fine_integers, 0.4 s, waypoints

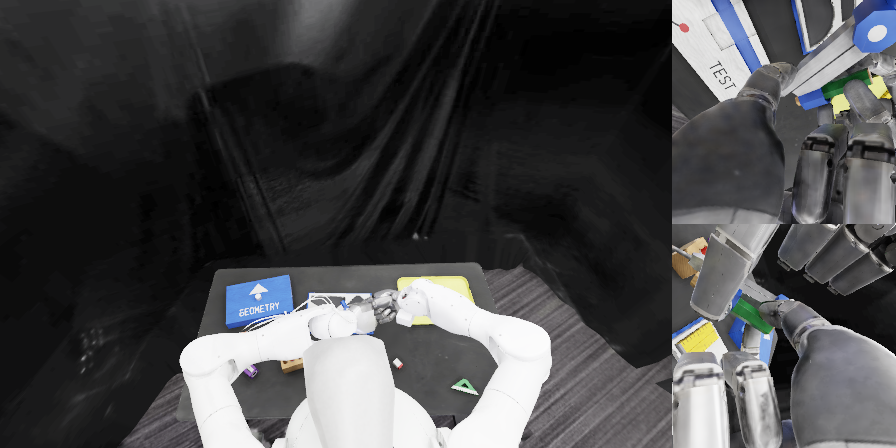R 450 -53 208, -37 92 -14, -45 -5 89, 9, tips -40 -87 194, -40 -102 194, -22 -77 99, -3 -78 93, 16 -85 82. L 413 -52 199, 44 6 -89, 37 -92 12, 37, tips -51 70 198, -51 116 198, -28 75 100, -8 77 94, 9 86 86. Camera -46 25 1231, 66 -2 -75, -7 -100 -3
44988,-5252,20802,-9464,21395,20344,932,-4006,-8734,19379,-3964,-10242,19370,-2230,-7705,9856,-271,-7818,9324,1594,-8508,8246,41344,-5212,19949,29636,6142,7133,3654,-5088,6971,19831,-5113,11641,19764,-2753,7481,9989,-777,7667,9398,940,8595,8613

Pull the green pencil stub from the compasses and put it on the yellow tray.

46162,-4993,21379,-9507,21342,20353,0,-4005,-8734,19379,-3964,-10242,19370,-2230,-7705,9856,-271,-7818,9325,1593,-8509,8246,41367,-5204,19951,29637,6109,7089,0,-5095,6955,19836,-5112,11640,19764,-2753,7481,9988,-771,7657,9410,939,8596,8613
